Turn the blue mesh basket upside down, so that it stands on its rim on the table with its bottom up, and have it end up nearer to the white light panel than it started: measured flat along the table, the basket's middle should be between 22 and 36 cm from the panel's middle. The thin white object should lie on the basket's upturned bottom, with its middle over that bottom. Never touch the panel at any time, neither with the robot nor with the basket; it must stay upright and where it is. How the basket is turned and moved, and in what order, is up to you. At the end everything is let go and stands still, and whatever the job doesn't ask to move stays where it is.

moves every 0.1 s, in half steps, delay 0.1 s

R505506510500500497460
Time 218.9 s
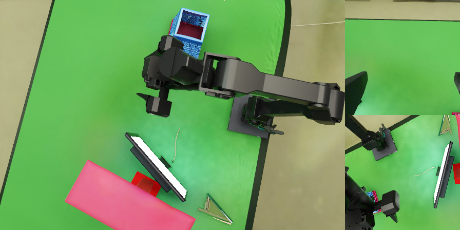C585 R482678291425564515518499598087

R507510519501502493460
R510516525501502490466
R509514524499500492487
R509514524499500492507
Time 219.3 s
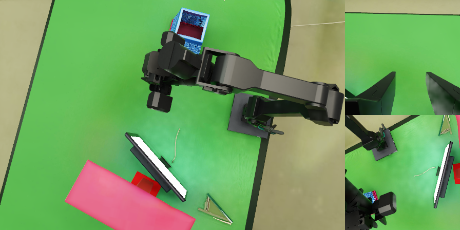C585 R484681295429568516520497598034

R509514524499500492500
R509512524499500492500
R505508515
R506506514500502494500
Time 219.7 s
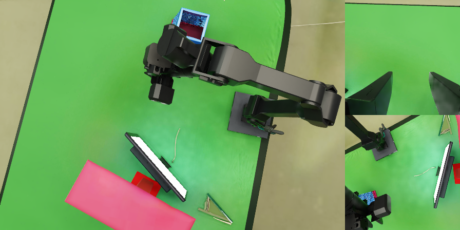C585 R486684300433572516520497598036

R508510518500502494500
R511514523499500492500
R513514525499500492500
R513512525499502492500
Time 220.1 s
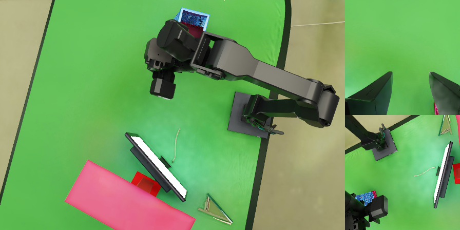C585 R487686304437576516520496598036

R511512523498502493500
R511512521498500493500
R506506514
R509506514498500496500
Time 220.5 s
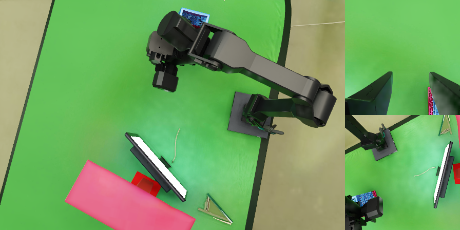C585 R490689308441579516521496598036

R514508518497502495500
R515510522497502492500
R515512522497500492500
R515512522497500495500
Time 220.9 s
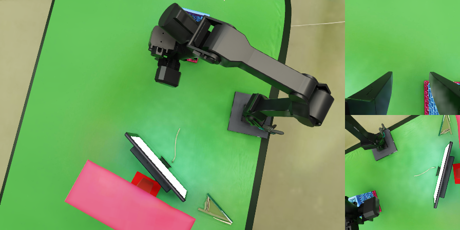C585 R492691312445582515521497598036

R515514522495502493500
R515512522497502492500
R508508512
R511506512498500496500
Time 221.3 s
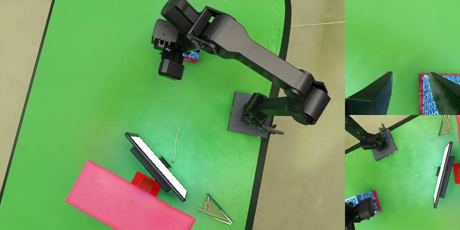C585 R495693316449585513522498597036

R515508516496500496500
R518508522496502496500
R518510519494500495500
R518508519494500495500
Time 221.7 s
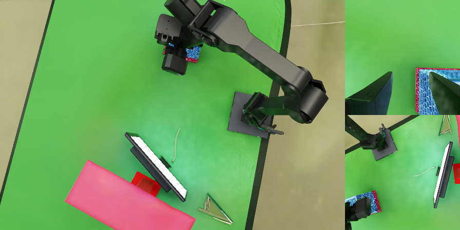C585 R498695319452587511523500597036

R518510519494500495500
R518510519497502495500
R511506512
R512504511497500497500
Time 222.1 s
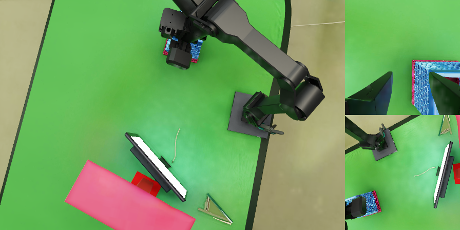C585 R502698323456589508523502597036

R516504515494500498500
R522508520494502498500
R522508517494502498500
R521508516493500496500
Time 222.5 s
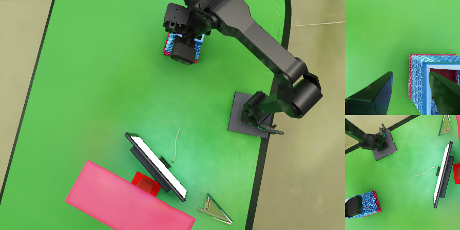C585 R506699326458591506524505597036

R521510516493500496500
R518508516494502498500
R513504512
R512504511496500499500
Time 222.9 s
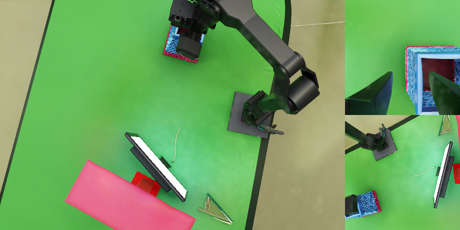C585 R510701329461592502525509596036

R512502511496500499500
R513504509
R512504508496502499500
R510504506
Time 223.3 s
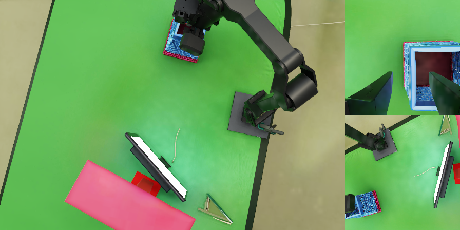C585 R512702331462592499526511596036

R510502506496500499500
R510502506
R509500505497500500500
R507500507
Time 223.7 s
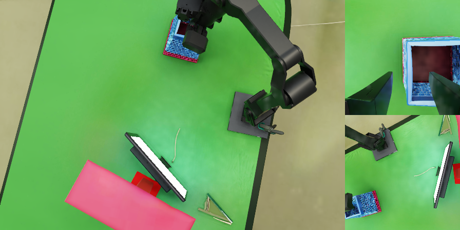C585 R514703332463593497526514596036

R506502505497502500500
R506502505
R506502505497500500500
R507502504
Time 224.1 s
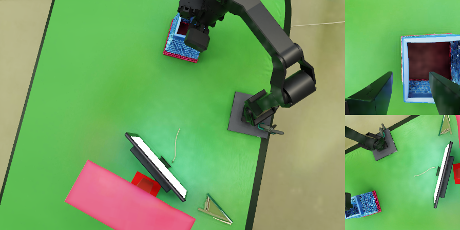C585 R516704333463593496527515595036

R507502504497500500500
R506500505
R506502505497500500500
R506500505
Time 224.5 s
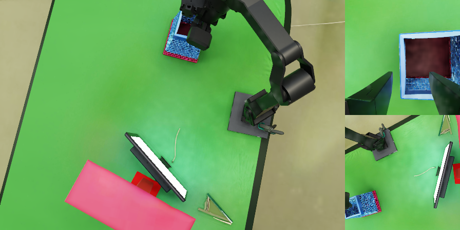C585 R517704334463593494527517595036

R507502504497502500500
R504500504
hold
hold
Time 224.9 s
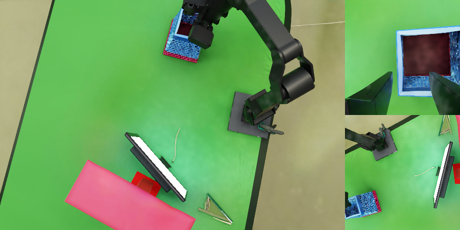C585 R519705334463593493528518594036

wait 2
R493508496
R484516494500498500500
R481522491
R484520491
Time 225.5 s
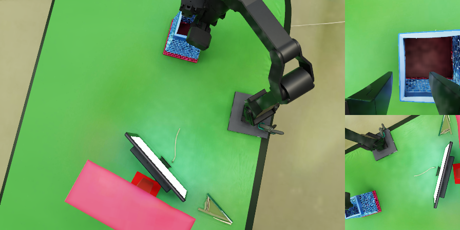C585 R517706333463593493527518595036

R485520492500498500500
R488518495
R491516498
R491516498
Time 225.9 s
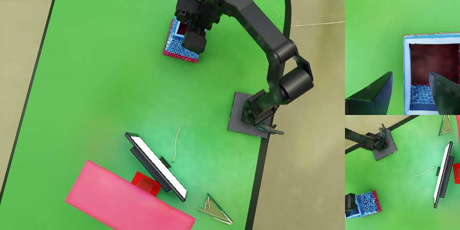C585 R514710332463593492525518595036

R491516498
R493514499
R494514498
R494512498
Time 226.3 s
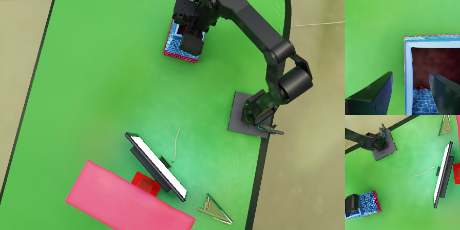C585 R512713332463593492525518595036

R496508499
R499506499
R499508499
R497508500
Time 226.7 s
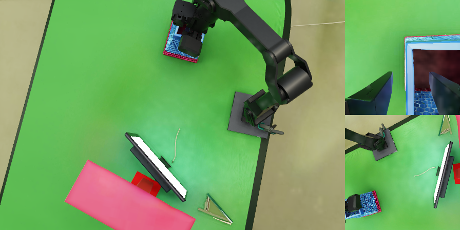C585 R512715331463593492525518595036

R497510500
R497510500
R497510500
R496508499
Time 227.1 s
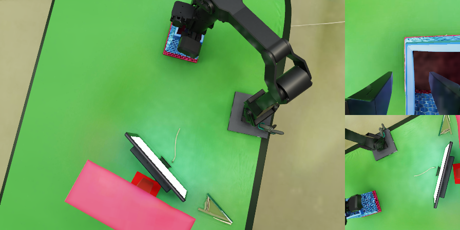C585 R511716331463593492525518595036

R497510500
R497510500
R497510500
R497510500
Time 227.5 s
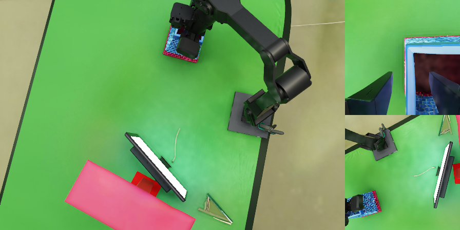C585 R510718331463593492525518595036

R499506499
hold
hold
hold
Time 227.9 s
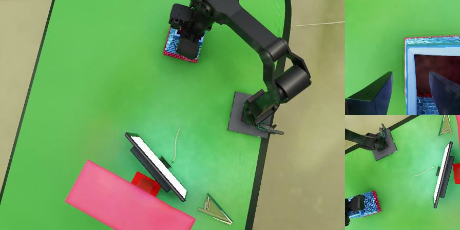C585 R510719331463593492526518595036

hold
R500500500500500500464
R500500500500498500464
R500500500500500500479
R500500500500500500493
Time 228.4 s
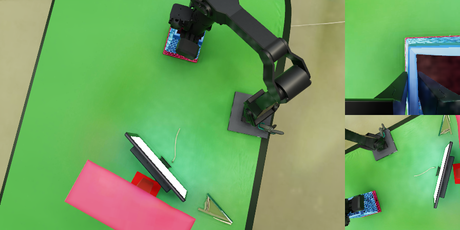C585 R510719331463593492525518595007

R500500500500500500493
R500500500500500500493
R494484500506498500493
R489466501510496501493
R480470498519488503494
R474482499526484504494
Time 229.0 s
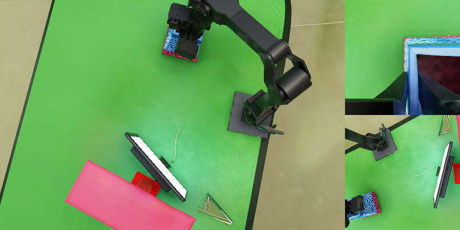C585 R509716331463593495523514596007

R480492498521486503494
R480496498520490504494
R474498499522492506494
R471500496524490506494
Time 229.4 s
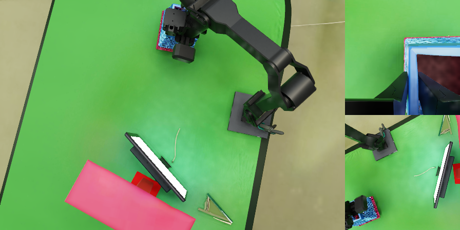C585 R504714330461592506514500599007

R473496495523492507494
R471496493525492508494
R470494492525490508494
R480496496516494506494
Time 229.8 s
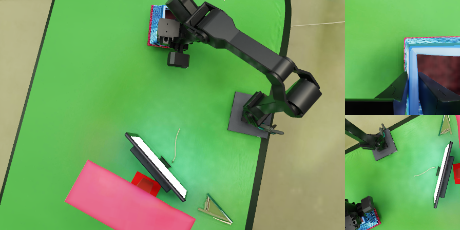C585 R498714329455588518508484598007

R484494494514496505494
R480490493517494507494
R472486489523492510494
R480490493516496509494
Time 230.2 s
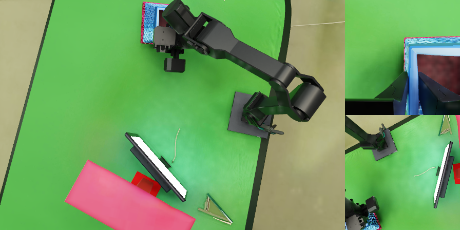C585 R494713328450583526505473596007

R482490490516496509494
R481486488518494510494
R478484486519494512494
R481486488516496509494
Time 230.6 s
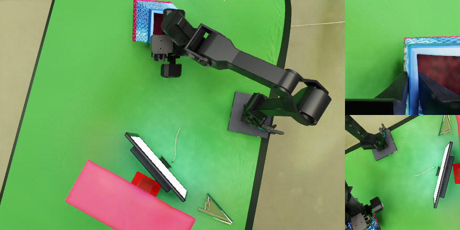C585 R490711325444576534504462592007

R478480480522494514494
R469472472530492521494
R479482479551466494494
R493490493569442465494
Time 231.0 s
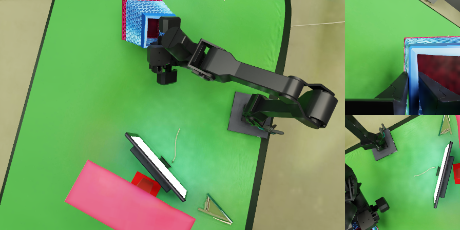C585 R486708321435564542502446584007

R501498501580430448494
R500498500580430448494
R499498499580430448494
R500498500580432448494
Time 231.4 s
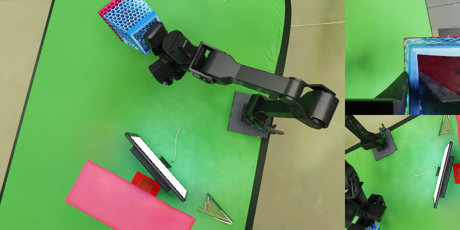C585 R485707321435562544448422535007

R500498500580432448494
R500498500579432447494
R499494501580430448494
R499496499580430448494
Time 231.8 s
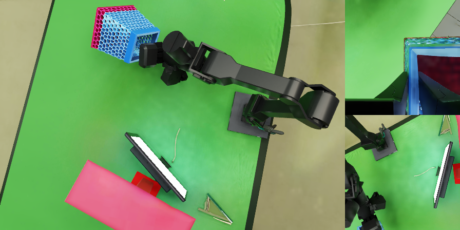C585 R485707321435562545424446463007

R500510500550456467494
R500524500520482486494
R499528499505496497494
R497526500507494498494
